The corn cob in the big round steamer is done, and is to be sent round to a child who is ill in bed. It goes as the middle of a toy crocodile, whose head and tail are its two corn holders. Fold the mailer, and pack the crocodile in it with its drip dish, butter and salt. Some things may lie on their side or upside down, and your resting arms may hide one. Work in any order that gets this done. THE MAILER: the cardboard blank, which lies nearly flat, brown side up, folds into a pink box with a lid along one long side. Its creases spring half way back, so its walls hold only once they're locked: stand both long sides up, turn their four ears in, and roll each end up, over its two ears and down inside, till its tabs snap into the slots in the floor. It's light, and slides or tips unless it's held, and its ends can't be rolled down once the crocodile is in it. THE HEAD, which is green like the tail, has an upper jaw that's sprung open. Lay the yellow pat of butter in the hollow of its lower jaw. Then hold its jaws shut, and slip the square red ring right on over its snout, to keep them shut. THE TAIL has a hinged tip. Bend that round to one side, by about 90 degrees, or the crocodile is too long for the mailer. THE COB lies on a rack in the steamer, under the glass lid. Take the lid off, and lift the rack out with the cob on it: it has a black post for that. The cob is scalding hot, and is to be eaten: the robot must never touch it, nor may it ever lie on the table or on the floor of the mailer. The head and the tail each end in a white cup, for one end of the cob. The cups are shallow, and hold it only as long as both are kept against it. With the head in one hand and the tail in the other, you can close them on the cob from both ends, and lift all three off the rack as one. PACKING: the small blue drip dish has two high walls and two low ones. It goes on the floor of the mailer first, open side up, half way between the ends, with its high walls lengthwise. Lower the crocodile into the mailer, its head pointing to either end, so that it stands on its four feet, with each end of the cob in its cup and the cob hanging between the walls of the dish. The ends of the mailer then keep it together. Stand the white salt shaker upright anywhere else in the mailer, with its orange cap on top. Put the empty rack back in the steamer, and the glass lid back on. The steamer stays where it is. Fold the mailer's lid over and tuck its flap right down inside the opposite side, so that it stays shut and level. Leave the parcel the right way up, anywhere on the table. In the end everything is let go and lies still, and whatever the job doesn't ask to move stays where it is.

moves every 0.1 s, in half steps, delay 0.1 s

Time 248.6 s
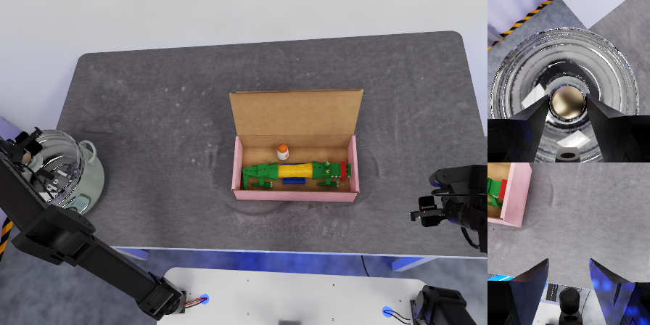C566 R583697306493591540600503509050 L334688343465590527567503574045

L490478509506500508490
L490478509506500508490
L490478507506500508490
L490478507506500508490
L490478509506500508490
L490478509506500508490
L490478507506500508490
L490478507506500508490
L492482506506500508490
L492488506508498508490
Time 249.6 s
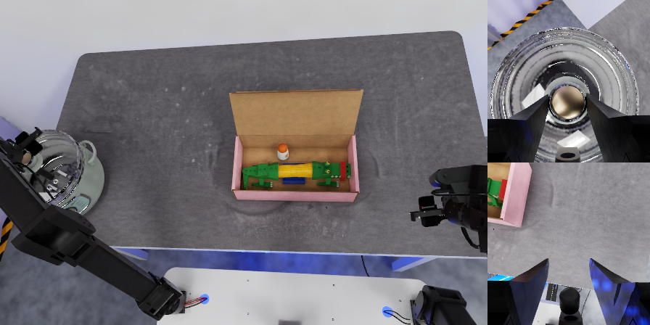C566 R583697306493591540600503509050 L334688343465590527567503574045

L492490504508498508490
L492488504508498508490
L490492507508500508490
L490496507506500508490
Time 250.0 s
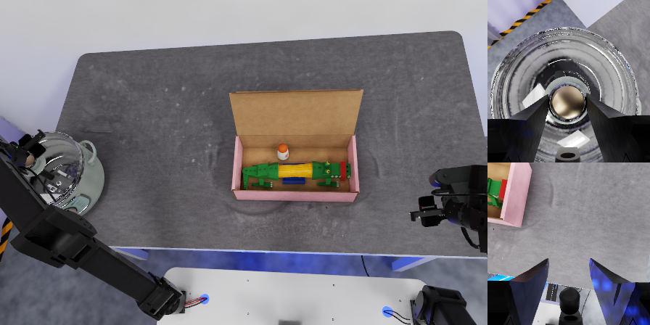C566 R583697306493591540600503509050 L335690342465590527566503575045

L488498509506500508490
L490498509506500508490
L492494506506500506490
L494500504504500504490
